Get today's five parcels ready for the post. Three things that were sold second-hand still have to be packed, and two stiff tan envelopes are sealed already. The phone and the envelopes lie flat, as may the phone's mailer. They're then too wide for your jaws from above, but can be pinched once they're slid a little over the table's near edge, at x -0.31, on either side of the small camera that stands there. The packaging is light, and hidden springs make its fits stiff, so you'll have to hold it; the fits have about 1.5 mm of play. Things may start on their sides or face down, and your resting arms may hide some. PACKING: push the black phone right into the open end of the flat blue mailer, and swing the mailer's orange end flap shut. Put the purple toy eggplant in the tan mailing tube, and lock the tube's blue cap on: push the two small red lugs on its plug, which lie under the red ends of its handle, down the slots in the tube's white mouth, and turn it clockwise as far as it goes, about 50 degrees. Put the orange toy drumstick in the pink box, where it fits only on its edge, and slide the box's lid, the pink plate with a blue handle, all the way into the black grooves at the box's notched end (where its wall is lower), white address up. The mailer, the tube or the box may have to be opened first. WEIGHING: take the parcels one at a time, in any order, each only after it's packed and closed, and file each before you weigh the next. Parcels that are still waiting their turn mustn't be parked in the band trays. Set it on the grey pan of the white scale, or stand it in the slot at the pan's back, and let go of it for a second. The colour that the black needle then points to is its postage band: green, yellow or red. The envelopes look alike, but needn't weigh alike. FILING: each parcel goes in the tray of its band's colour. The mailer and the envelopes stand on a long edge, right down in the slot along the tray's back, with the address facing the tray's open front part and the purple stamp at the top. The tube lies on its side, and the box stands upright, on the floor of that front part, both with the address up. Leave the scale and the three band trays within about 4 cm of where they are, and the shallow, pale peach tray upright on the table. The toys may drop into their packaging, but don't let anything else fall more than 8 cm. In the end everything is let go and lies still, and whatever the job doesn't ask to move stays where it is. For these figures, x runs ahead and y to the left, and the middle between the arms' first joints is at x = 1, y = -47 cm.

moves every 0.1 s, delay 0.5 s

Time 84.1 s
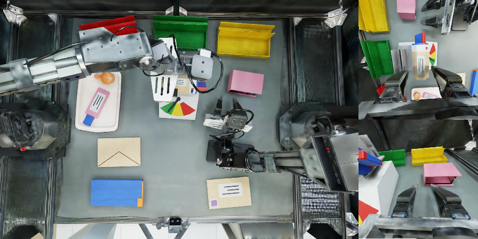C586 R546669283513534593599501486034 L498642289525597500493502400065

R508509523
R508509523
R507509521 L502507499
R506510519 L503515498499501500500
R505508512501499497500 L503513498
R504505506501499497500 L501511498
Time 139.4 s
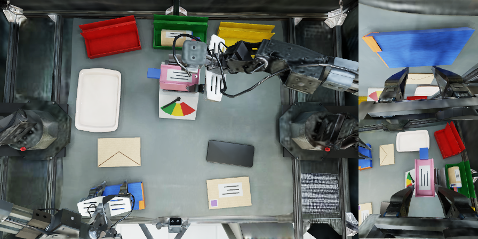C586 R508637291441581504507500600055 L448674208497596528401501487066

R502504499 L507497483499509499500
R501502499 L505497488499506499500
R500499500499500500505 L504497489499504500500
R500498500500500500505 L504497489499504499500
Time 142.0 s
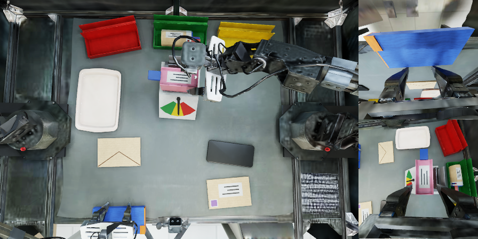C586 R509638290443582504507501600065 L452675191500596528400500499066

R501513499
R502512498
R503512498
R503512498
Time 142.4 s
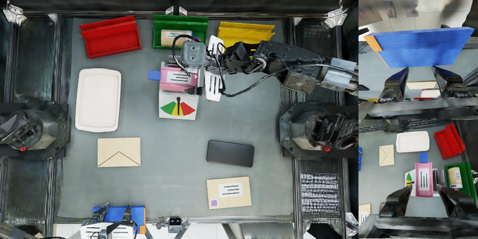C586 R507638291439579505507500600065 L452675191500596528400500499066

R503512498499499498476
R503511498499499498476
R502508499499500499486
R502506499499500499489
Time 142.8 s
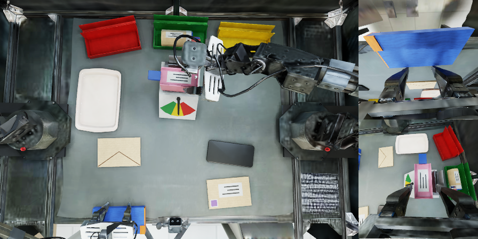C586 R507638291438578506508499600065 L452675191500596528400500499066

R501504499499500499489
R501503499499500499489
R501502500
hold
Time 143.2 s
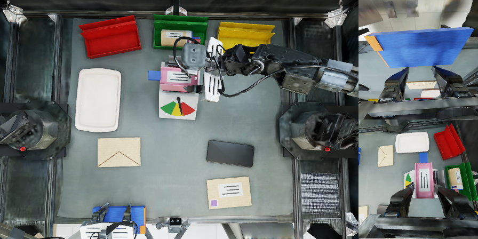C586 R507640291438578505507499600053 L452674191500596528400501499066

hold
hold
hold
hold
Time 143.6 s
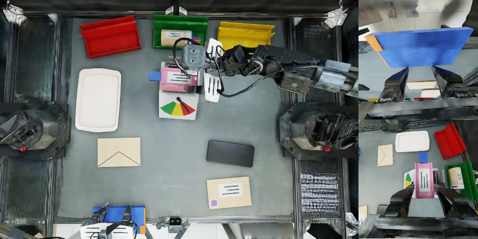C586 R507641291438579505508500600053 L452674191500596528400501499066

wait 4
R500486500 L498482507
R500473499 L497464512
R504455497 L487454525
R508444495502500502490 L478456536
R520439491503499504490 L472458544
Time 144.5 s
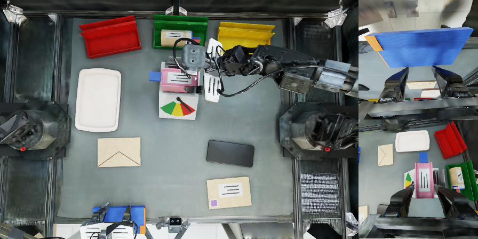C586 R507641291439579504507500600053 L452674191500596528400501499066

R530439490503499504490 L471460547
R534454498502500505490 L475466542
R536473507502500504490 L478473536
R537487513502501503490 L480477532
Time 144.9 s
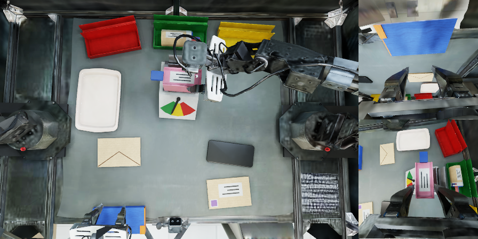C586 R510636290442581503508502600053 L449662194502596527400502500066

R525491510 L486486524
R522496512 L487486523502499499495
R525503514 L486482525502498497495
R529505520 L484477527503499495500
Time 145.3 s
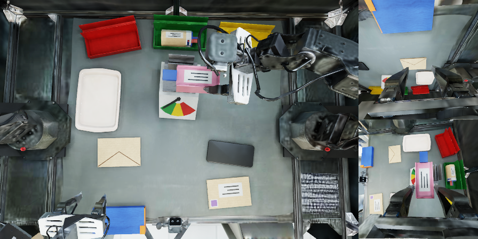C586 R520621287441580503506501600053 L440646208503596526400503501066

R521501516 L488486520503499497500
R519504516 L489487518503499495500
R522508519 L489485519504498491500
R527511524 L488480520504498488500
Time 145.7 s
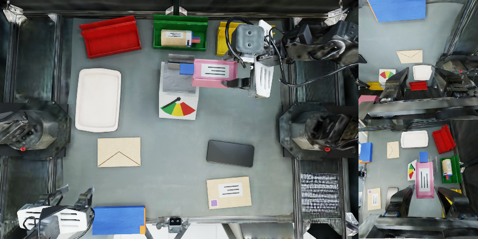C586 R530621290440580503505500600053 L435638215504597526400504500063

R527512527 L489481518504498487500
R526513526 L491482518505498487500
R525515526 L493483516505498487500
R524518526 L494484514505498487495
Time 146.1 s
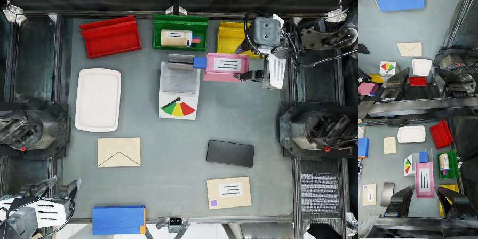C586 R539625296440580503505500600053 L430629222512596526401513499061

R523519527 L496485512505498486495
R523518527 L497486510506498486500
R523518527 L498487507506498486500
R523518528 L499488505506498486500
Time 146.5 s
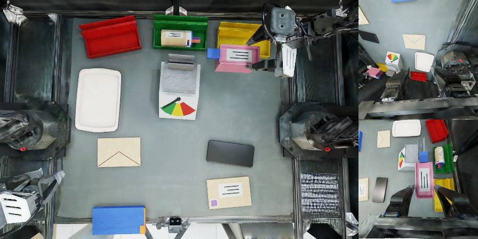C586 R549630305439579504505499600053 L426620229528592527405530497061

R523518528 L501489504506497485500
R522518529 L502490502506497485500
R522516531 L503491500506498485500
R521514532 L503491499506498485500
